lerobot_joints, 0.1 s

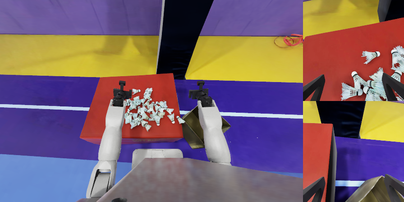R joints 5 -9 -1 98 -1 -40 0, 601 -298 253, 80 -9 -60, -1 -99 13, 89. L joints -5 9 -1 -97 -1 39 1, 608 285 246, 80 7 -60, -3 -99 -15, 89. Torso joints -378. Base. Camera 161 59 953, 45 0 -90, 0 -100 0
{"right_j1.pos": 5.5, "right_j2.pos": -8.6, "right_j3.pos": -1.0, "right_j4.pos": 98.4, "right_j5.pos": -1.0, "right_j6.pos": -40.1, "right_j7.pos": -0.4, "right_grip.pos": 99, "left_j1.pos": -4.6, "left_j2.pos": 9.0, "left_j3.pos": -0.6, "left_j4.pos": -96.7, "left_j5.pos": -0.6, "left_j6.pos": 39.2, "left_j7.pos": 0.7, "left_grip.pos": 99, "t1.pos": -378.3, "forward.pos": 0.0, "left.pos": 0.0, "turn_left.pos": 0.0}

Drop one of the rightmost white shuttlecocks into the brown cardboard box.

{"right_j1.pos": 5.5, "right_j2.pos": -8.6, "right_j3.pos": -1.0, "right_j4.pos": 98.3, "right_j5.pos": -1.0, "right_j6.pos": -40.1, "right_j7.pos": -0.4, "right_grip.pos": 99, "left_j1.pos": -4.6, "left_j2.pos": 9.0, "left_j3.pos": -0.6, "left_j4.pos": -96.7, "left_j5.pos": -0.6, "left_j6.pos": 39.2, "left_j7.pos": 0.7, "left_grip.pos": 100, "t1.pos": -390.9, "forward.pos": 0.0, "left.pos": 0.0, "turn_left.pos": 0.0}
